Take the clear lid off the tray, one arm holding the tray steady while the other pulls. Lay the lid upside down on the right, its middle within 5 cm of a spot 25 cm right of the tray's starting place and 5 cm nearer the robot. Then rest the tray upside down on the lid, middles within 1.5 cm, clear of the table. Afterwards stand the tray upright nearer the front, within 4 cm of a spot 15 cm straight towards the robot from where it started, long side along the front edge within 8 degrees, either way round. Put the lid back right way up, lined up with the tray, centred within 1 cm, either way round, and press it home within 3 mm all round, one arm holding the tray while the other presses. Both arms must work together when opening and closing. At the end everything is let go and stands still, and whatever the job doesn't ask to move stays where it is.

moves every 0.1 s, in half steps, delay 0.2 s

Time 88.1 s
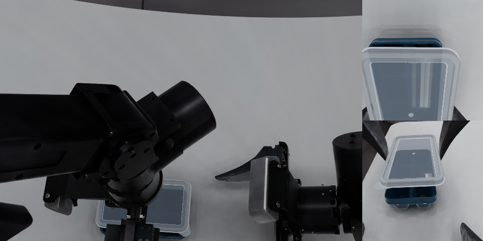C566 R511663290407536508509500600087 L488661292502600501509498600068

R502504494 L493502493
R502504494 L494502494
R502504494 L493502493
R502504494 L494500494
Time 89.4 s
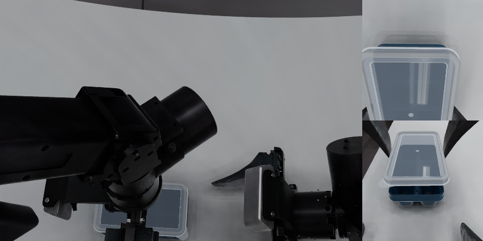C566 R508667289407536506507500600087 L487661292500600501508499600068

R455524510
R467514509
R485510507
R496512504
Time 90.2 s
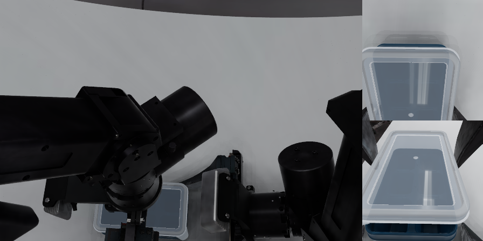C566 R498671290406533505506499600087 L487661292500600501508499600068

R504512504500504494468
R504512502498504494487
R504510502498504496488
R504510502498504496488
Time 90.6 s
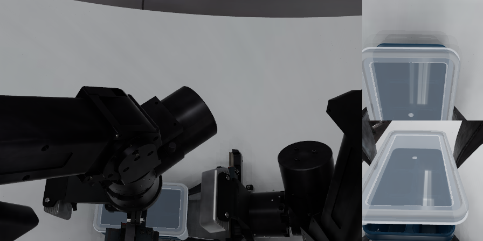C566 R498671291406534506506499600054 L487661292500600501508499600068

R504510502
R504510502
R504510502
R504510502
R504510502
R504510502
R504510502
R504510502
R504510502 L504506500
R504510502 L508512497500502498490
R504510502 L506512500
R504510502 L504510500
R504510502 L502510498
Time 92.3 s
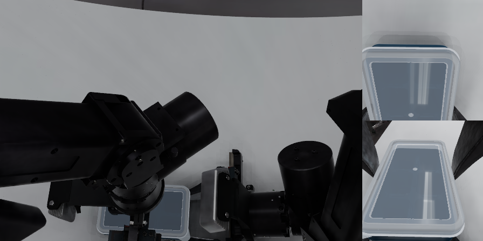C566 R498671291406534506506499600054 L488664292500600501508499600068

R504510502 L498508496498500500490
R504510502 L494510494496500502490
R504510502 L489514491
R504510502 L487518489494500506490
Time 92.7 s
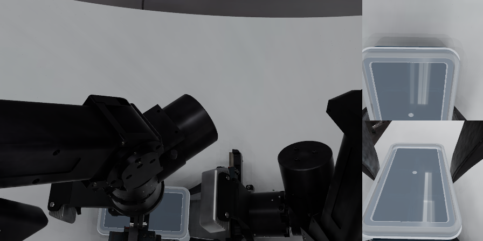C566 R498671291406534506506499600054 L488665291501600501508499600068

R504510502 L481520487495500508490
R504510502 L477520484493500511490
R504510502 L474524482493500511490
R504510502 L474522482493500511490
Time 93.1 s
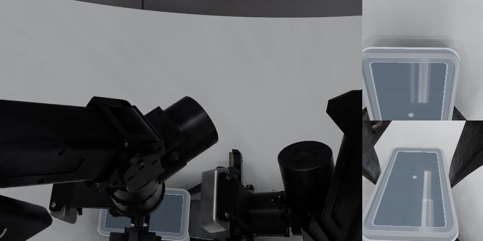C566 R498671291406534506506499600054 L488666291500600501509499600068

R504510502 L474522482493500511490
R504510502 L474522482493500511490
R504510502 L474522482493500511490
R504510502 L474522482493500511490
R504510502 L474522482493500509490
R504510502 L474522482493500509490
R504510502 L477520484493500509490
R504510502 L476520482493500509490
R504510502 L476522482493500511490
R504510502 L491508493496500504490
R504510502 L502496502502498498490
R504510502500502496535 L502498500502498498520
R506510502500502496535 L500498500500498498520
R506510498498502496524 L496476500500500498514
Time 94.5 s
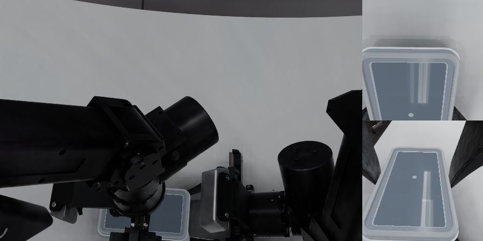C566 R498671291406534506506499600063 L488666291500600501509499600073

R504510496500502496506 L494454500
R520498494 L472426496
R536488495 L453412492
R550476496 L447428488
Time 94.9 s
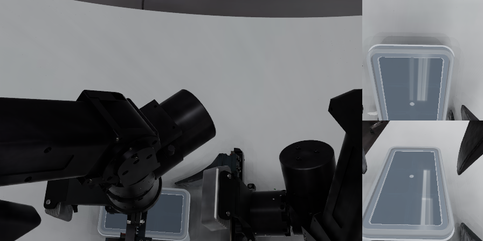C566 R499671291406535507507499600087 L486659291501600501508499600086

R554462498 L451450488
R544454495500494506500 L471476490
R534454493503492508500 L490492495
R515468493503492508500 L500500498
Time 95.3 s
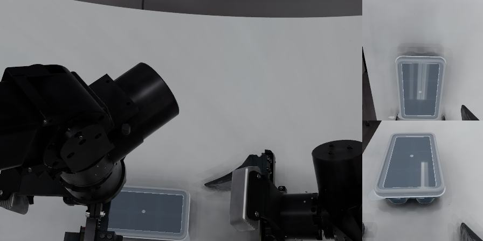C566 R510668291409540509511501599087 L478648290501600501508499600086

R502478496503494508500
R494480498503494510500
R492478503503494510500
R492478503503494510500
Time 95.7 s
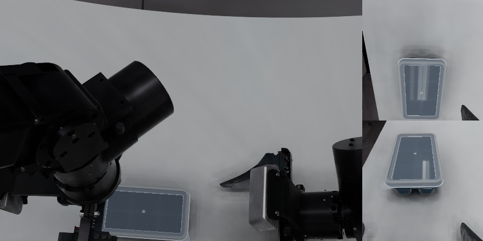C566 R513667289409540508509501600087 L478648290501600501508499600086

R492478501503496510500
R496484500503498508500
R496490502
R498494502
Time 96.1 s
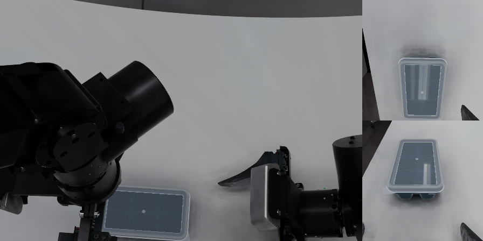C566 R512665289407537507507500600087 L478648290501600500508499600086

hold
hold
hold
hold
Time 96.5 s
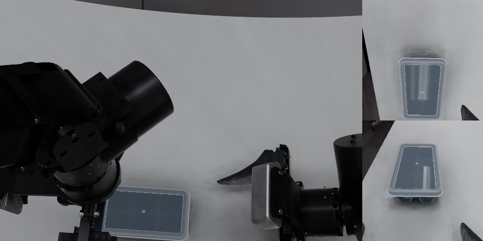C566 R512664290407536507507500600087 L478648290501600500508499600086

hold
hold
hold
hold
hold
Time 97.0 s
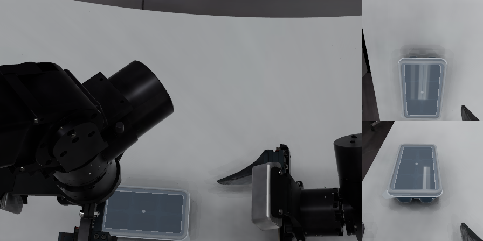C566 R512664290407536507507500600087 L478648290501600500508499600086

hold
hold
hold
hold
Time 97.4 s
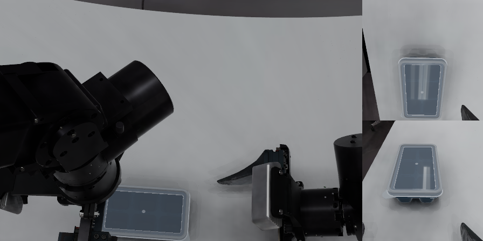C566 R512664290407536507507500600087 L478648290501600500508499600086

hold
hold
hold
hold
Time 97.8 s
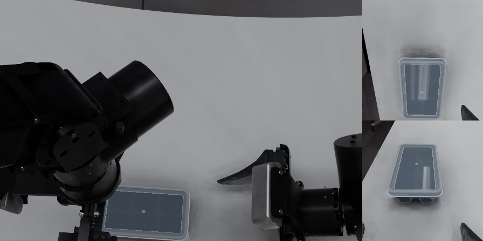C566 R512664290407536507507500600087 L478648290501600500508499600086

done
